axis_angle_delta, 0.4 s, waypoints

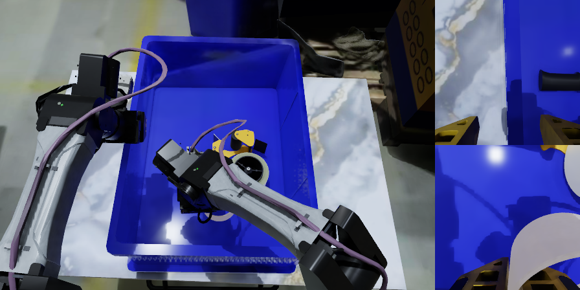R 255 39 110, 18 3 -98, 6 -100 -2, 5. L 370 202 242, 45 0 -89, -2 -100 -1, 48. Camera -1 9 871, 47 -1 -88, 0 -100 1

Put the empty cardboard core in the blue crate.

right position: 0.4 1.2 -6.0; rotation: -0.42 0.86 -0.28 3.3; gripper: 0.0
left position: 0.0 0.0 0.0; rotation: 0.65 -0.25 0.71 0.1; gripper: 4.8
